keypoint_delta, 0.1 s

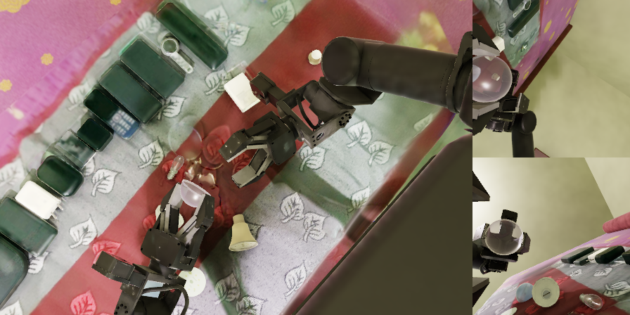R -12 835 133, -82 -2 -58, 22 91 -34, 86. L -72 828 89, 39 -5 92, 76 -55 -35, 56. Camera 989, 0 98 18, 100 0 0

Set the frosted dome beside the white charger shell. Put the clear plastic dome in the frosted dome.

R494499498500496501501504498 L500500500496503502503497498
